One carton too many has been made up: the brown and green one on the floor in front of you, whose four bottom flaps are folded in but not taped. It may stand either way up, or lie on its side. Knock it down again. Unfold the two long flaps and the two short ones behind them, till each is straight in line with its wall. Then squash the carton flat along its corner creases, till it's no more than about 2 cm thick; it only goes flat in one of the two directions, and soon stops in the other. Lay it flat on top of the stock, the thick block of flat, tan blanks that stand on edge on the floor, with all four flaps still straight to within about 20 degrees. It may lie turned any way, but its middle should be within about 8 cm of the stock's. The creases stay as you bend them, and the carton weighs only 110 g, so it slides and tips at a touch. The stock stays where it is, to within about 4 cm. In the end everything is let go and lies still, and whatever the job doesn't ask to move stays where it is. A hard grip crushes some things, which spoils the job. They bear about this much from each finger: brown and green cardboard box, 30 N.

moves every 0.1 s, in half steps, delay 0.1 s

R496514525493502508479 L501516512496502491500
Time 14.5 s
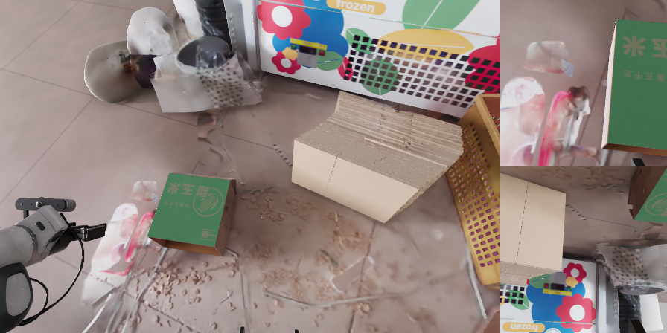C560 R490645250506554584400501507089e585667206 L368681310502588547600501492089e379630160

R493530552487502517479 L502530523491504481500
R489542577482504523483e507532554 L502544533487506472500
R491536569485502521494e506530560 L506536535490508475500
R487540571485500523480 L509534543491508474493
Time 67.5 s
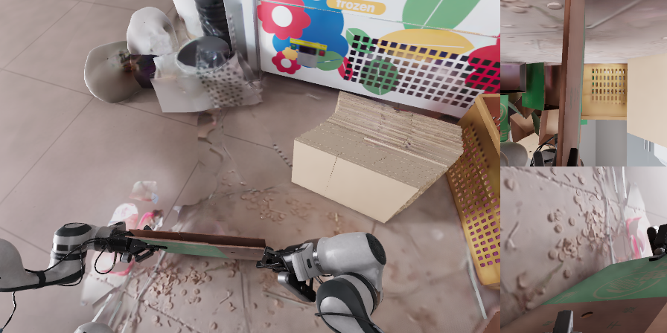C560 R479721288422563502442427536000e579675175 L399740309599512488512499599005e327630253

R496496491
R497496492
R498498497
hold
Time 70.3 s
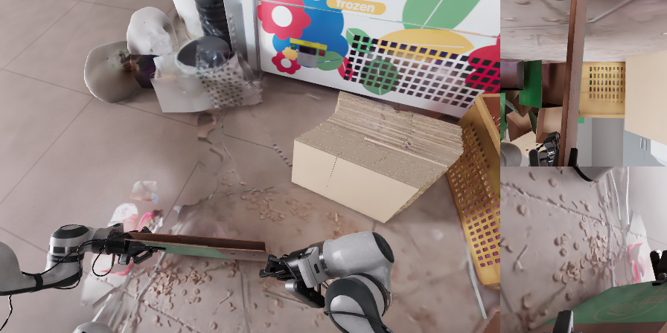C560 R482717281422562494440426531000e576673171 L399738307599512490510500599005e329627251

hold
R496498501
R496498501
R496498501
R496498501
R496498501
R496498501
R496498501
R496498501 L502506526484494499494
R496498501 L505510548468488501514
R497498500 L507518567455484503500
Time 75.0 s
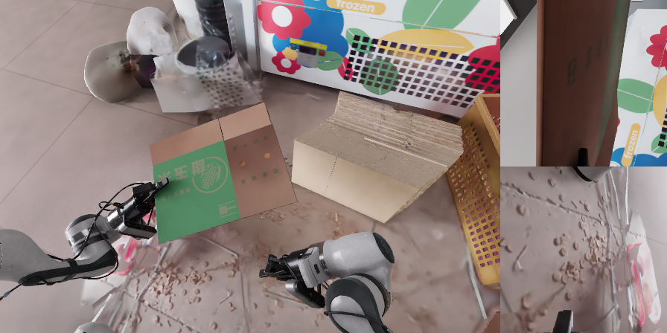C560 R482717281421561495440426531000e576673170 L418686345584460537540591507018e343618250

L493496490492502499488
L491496494492502496500
L492496496491502494500
L496494498494502495500
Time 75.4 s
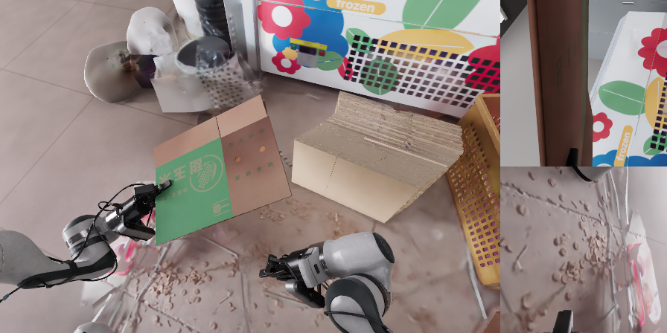C560 R482717281421561495440426531000e576673170 L417686343584462537540592505006e347615248

L499494498
L502496499
hold
hold
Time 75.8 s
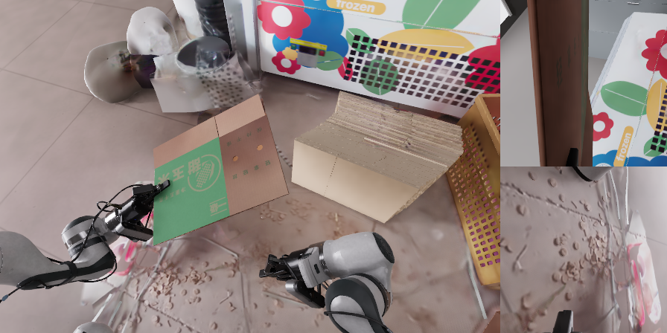C560 R482717281421561495440426531000e576673170 L417685343584461537541591503006e347615248

hold
hold
hold
hold
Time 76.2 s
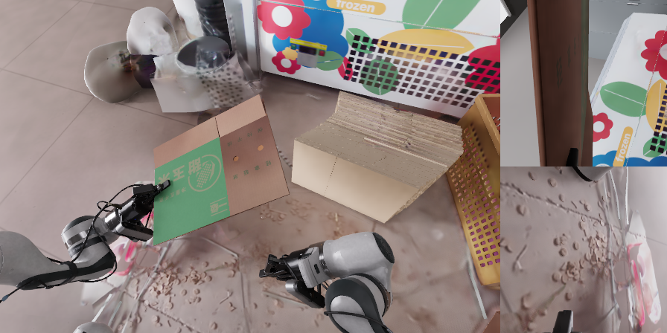C560 R482717281421561495440426531000e576673170 L417685343584461537541591503006e348615248

hold
R508506487 L530500508501498502494
R516512474 L559502514500494503514
R522518462 L586504519500492503500
R518516467 L577512513500494507500
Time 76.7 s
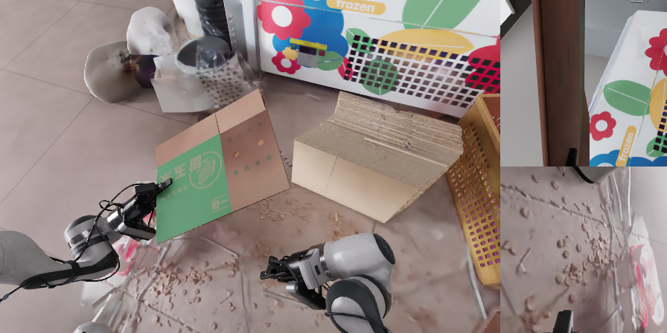C560 R483718278422562494440427532000e574674167 L422683345582459539543590503012e349615249

R517516465504498502500 L581516513501494509494
R517516463505496504500 L580516518501492509485
R519520459505494504500 L588514522500490507487
R515514469505494504500 L572514517500492507500
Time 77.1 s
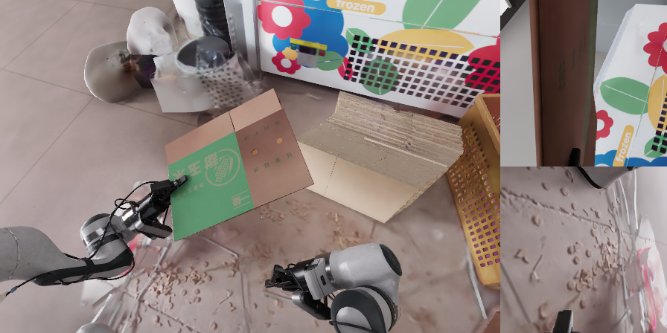C560 R486721273422562494439427533000e569675160 L434683346582460542542591504005e353614251

R516516468505496504500 L577516518500492507500
R517516465504496502500 L580516521502492506500
R522520459504494502500e457526452 L590514526502490506500
R516516468504496502500e466528463 L573512521501494504494e502516536
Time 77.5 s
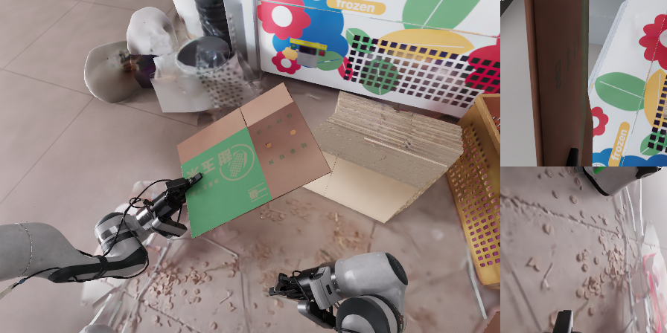C560 R489724268422562493439428532000e564677154 L445684348581462545540592505006e356614253

R516514468505496504500 L578510525502494503514
R515514467505496504500 L580508531502492503500
R519516459505496504500 L592510534501490504500
R515512469505496504500 L574512530500492503494
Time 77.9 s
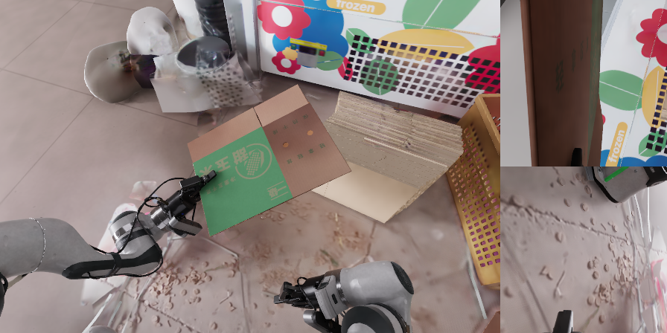C560 R492726262422562492439428531000e559680149 L456684349580463548539592507020e359615256

R509508481505498504500e472522476 L578510529500492503485
R501504492505498504500e487524489 L582510531501492502487
R498500497504496505500 L593512536500490503500
R497498500504496505500 L577514531500492503500
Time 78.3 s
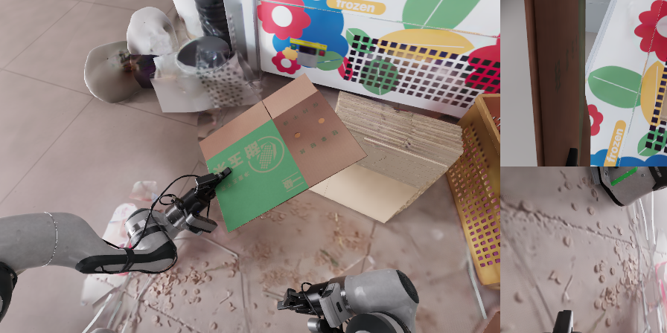C560 R493727260422562493439427531000e555682145 L467684352578463550538592508006e360617261

L581516530500492503500
L584518533498492504500
L594520538498490504494
L576520533498494504514
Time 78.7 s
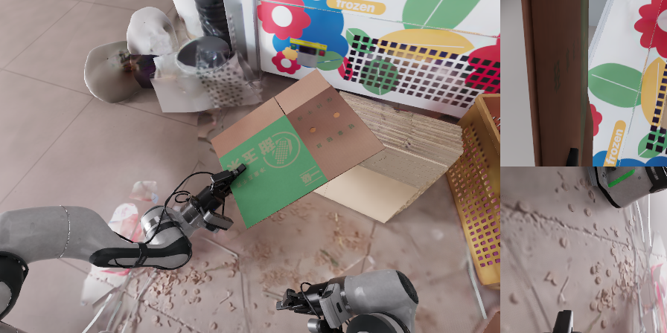C560 R493727260421561492440426530000e555683145 L478683354576463553538592510005e362621267

R503500500 L581522533499494506500
R504500502 L583528536498492507500
L594532538498490507494
L578530532498492507485
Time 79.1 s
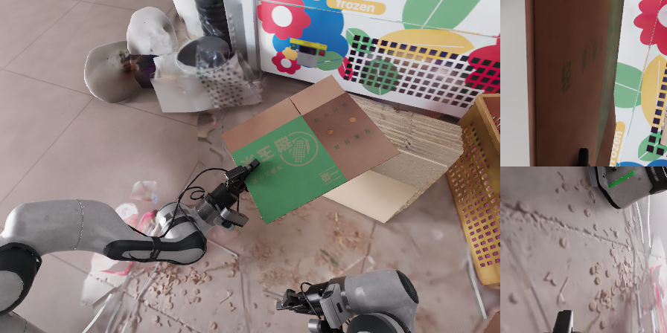C560 R493727260421561492440426529000e555684145 L489682356575463556537592511019e365624272

L582532531498492507487
L586536534498492507500
L590540536496490508500
L602542532495492511500
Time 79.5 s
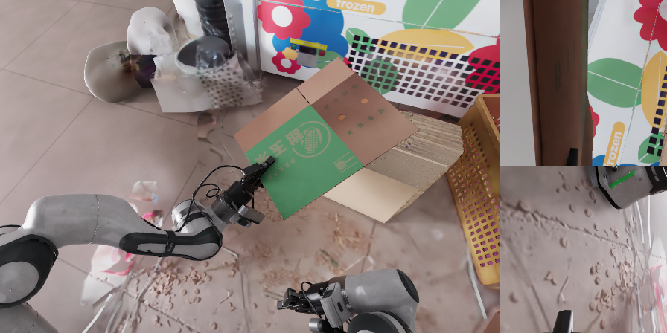C560 R493727260421561492440426529000e555684146 L500682358572463558537592513006e370629278

L608546530495492514500e540576568
L604548528495494516494e537578564
L604552528493494518514
L606554527491494519500
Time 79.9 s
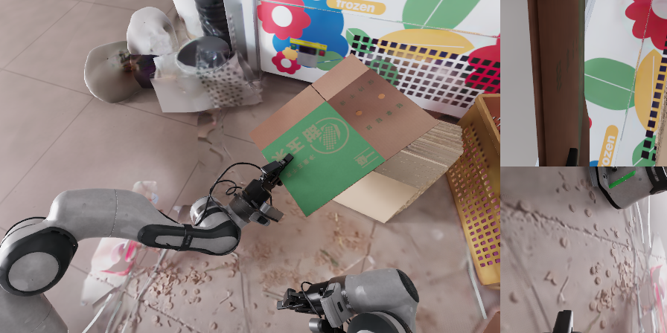C560 R493727260421561492440426529000e555684146 L513683360572466561533594513005e377634283

L601554523491494519500
L605556518491494519494e548582552
L606558517493496520485e549588551
L597558518491496519487
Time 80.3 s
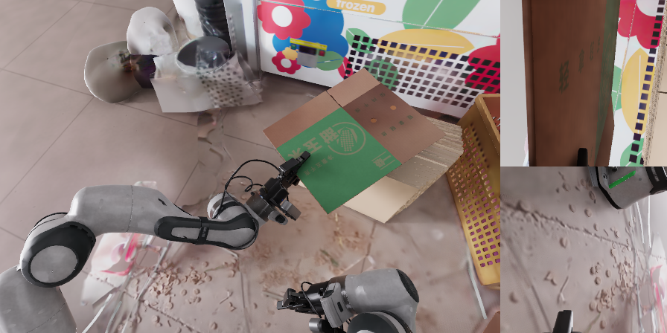C560 R493727260421561492440426529000e555684146 L527684360571472564527595512009e383640287

L589562520491496519500
L579564519491496519500e533600548
L569562517491496519500e521610552
L559562519490496517500
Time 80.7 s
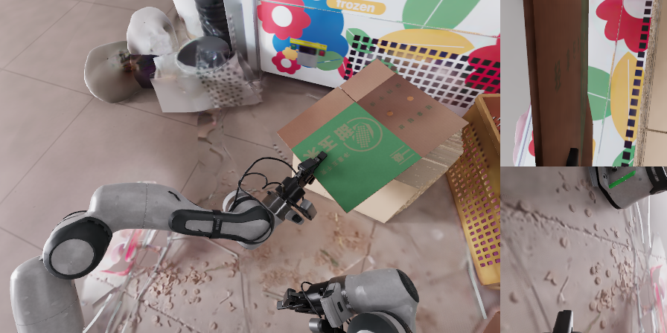C560 R493727260421561492440426529000e555684146 L538684360572476565522597511006e388648291

L545566524491496514494
L534568522489496513514
L525572521488498514500e499602536
L522574516487500517500
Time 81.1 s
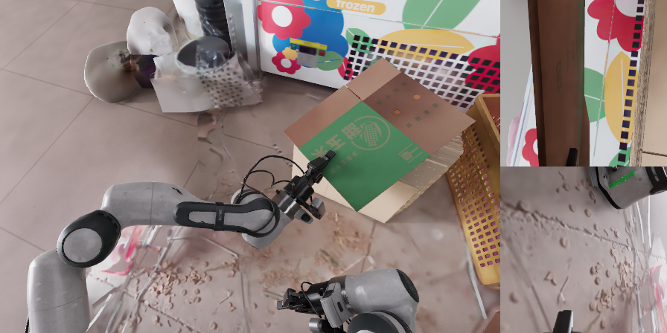C560 R493727260421561492440426529000e555684146 L542685361571478567520597511012e388658295

L516572515487502517494
L510574517489500518485
L507574517487500519487e478656531
L508574514487502517500
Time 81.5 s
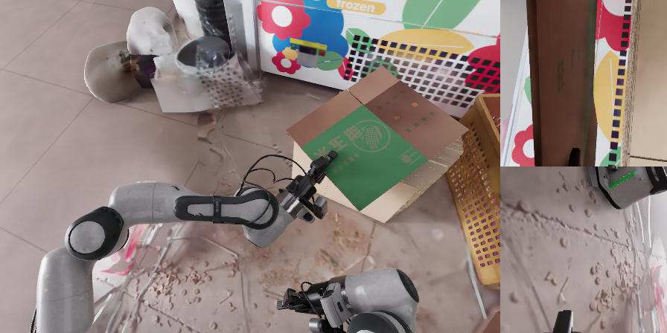C560 R493727260421561492440426529000e555683146 L544687362572483568514599509006e385668299

L506574515487502512500e490632517
L505576514490502510500
L511568505491502509500
L515554497494504509494
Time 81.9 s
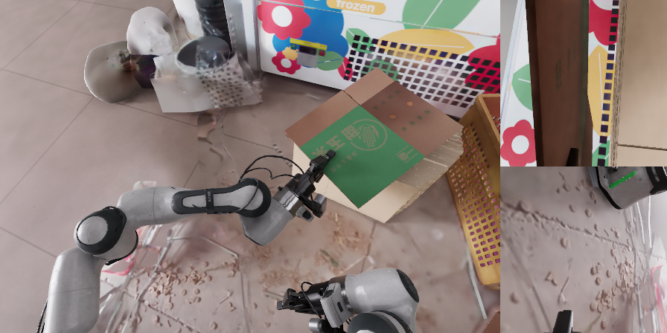C560 R493727260421561492440426529000e555683146 L543690365571488570512599506006e383681301

L515548494496506508514e510528500
L513544498496504505500e510518500
L510534500
L509520499501502504494
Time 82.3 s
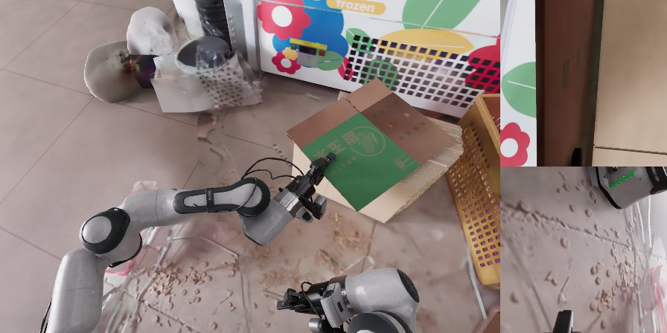C560 R493727260421561492440426529000e555683145 L544695364572491569510599503020e383685301

L508510497502502503485
L503504498502502503487
hold
L497496500
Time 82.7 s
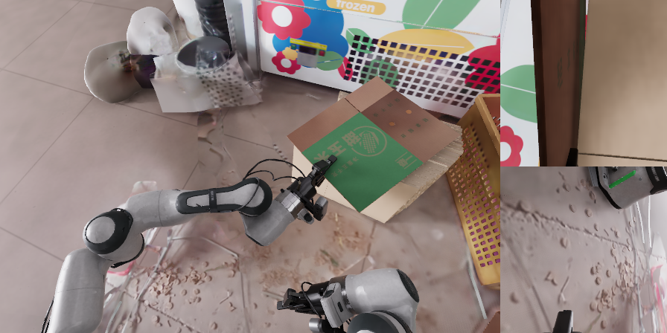C560 R493727260421561492440426529000e555683145 L545697364573492568508600503006e384686301

L497494500
L497494500
L497494500
L497494500
L497494500
L497494500
L497494500
L497496500
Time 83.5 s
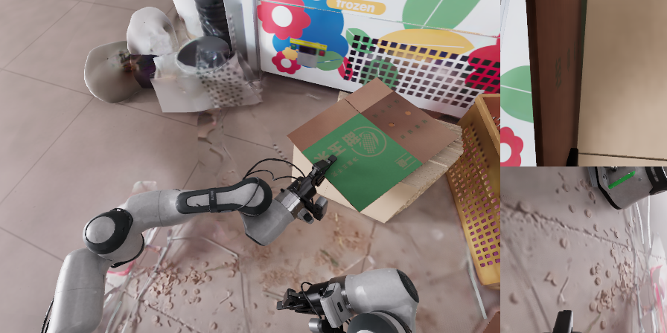C560 R493727260421561492440426529000e555683145 L545696364573492568508600504006e384686301

hold
hold
hold
hold
L499500496499500498514
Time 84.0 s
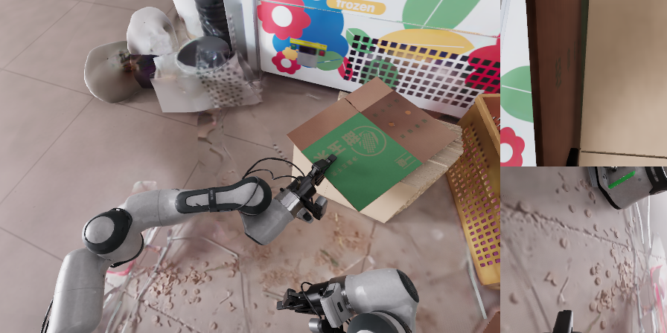C560 R493727260421561492440426529000e555683145 L545696364573492568508600504006e384685301

L499500496499500498512
L499500498499500498510
hold
hold
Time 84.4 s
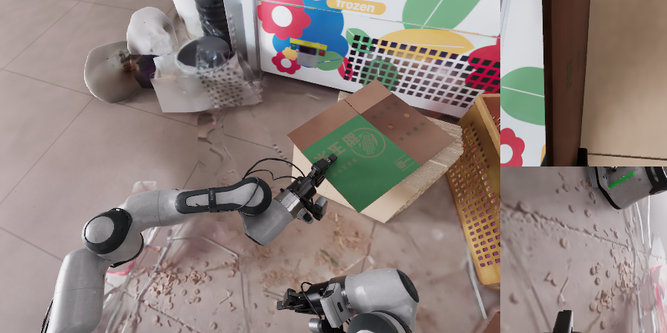C560 R493727260421561492440426529000e555683145 L545696364573492568508600504019e384685301

hold
hold
hold
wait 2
L500500500500498500513
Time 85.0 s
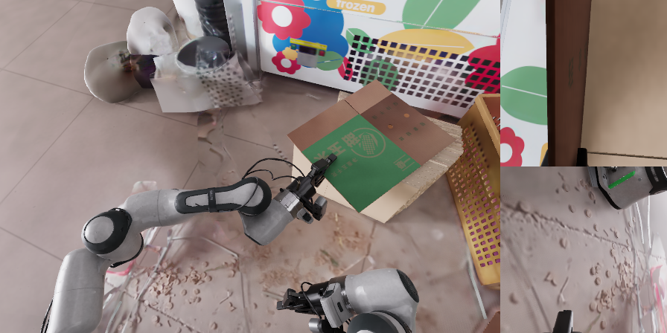C560 R493727260421561492440426529000e555683145 L545696364573492568508600503019e384685301

L500500500500498500513
L500502500500498500510e500502500
L498504501e500502500
L500506503
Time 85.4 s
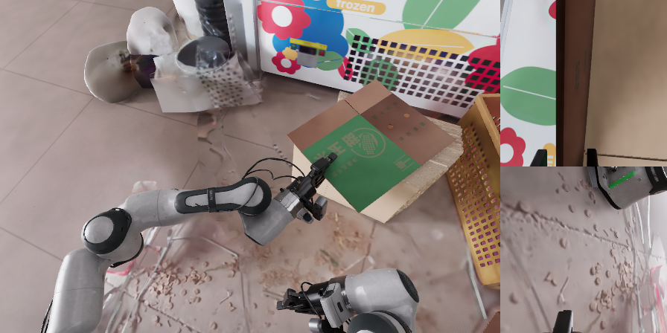C560 R493727260421561492440426529000e555683145 L545695363573491567509600503032e384686301

L500506503e500502500
L500504503e500500500
hold
hold
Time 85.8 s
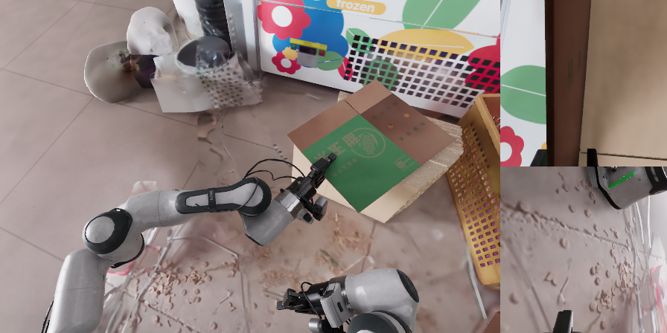C560 R493727260421561492440426529000e555683145 L545696364573492568509600503032e384687301

hold
L500498500502500499513
L500498500502500499513
L500498500500500500509e500488500
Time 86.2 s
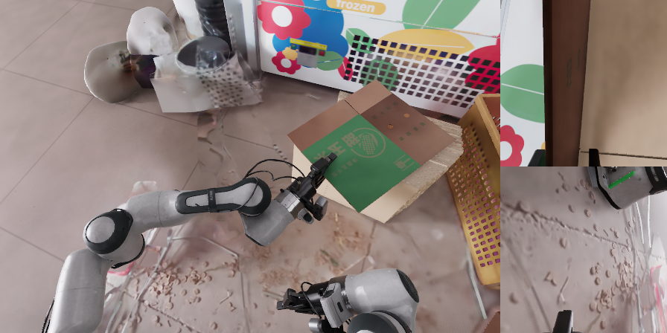C560 R493727260421561492440426529000e555683145 L545696364573491568509600504044e384687301

Le500488500
Le500486500
Le500486500
Le500486500
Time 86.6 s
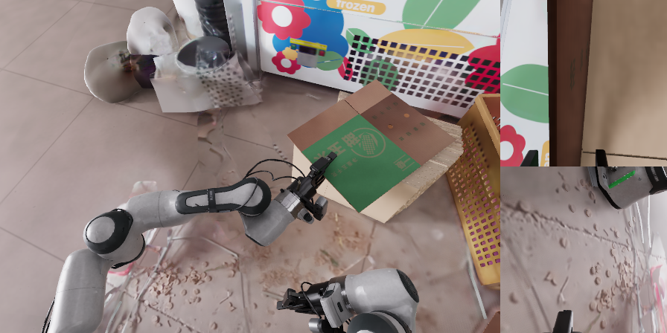C560 R493727260421561492440426529000e555683145 L545696364572491568509600504044e383688301

Le500484500
Le500484500
Le500484500
L472502486e470474502
L447504472e441468504
L440504469e434466501
L426504463e421460501
L426506460e422452498
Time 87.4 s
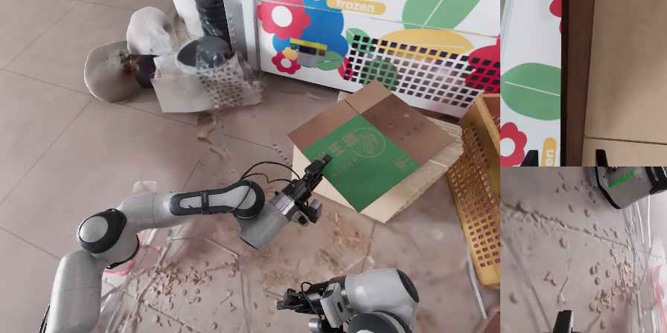C560 R493727260421561492440426529000e555683145 L538696361573491568509600503044e376688301

L431506459e428446496
L451508467e449444495
L459508471e461438494
L465508476e468432494
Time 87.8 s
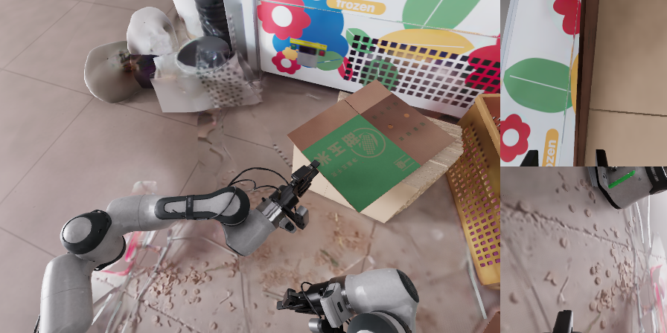C560 R493727260421561492440426529000e555683145 L529696356573491568510599502044e367688301

L469506478e474428494
L469504481e475424493
L472502486e480422493
L475504486e482422493
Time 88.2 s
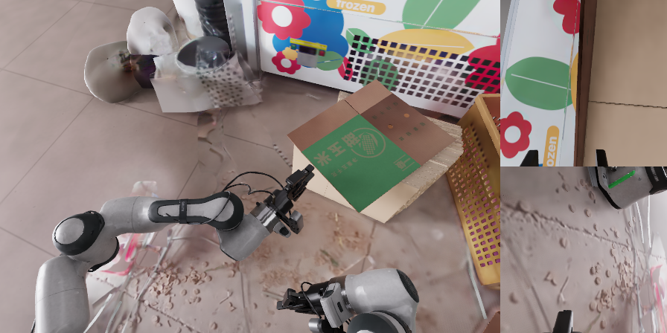C560 R493727260421561492440426529000e555683145 L525696354572491568509600503044e363687300

L476504488e485422493
L479504488e488424494
L480504490e490426493
L485504493e495430494
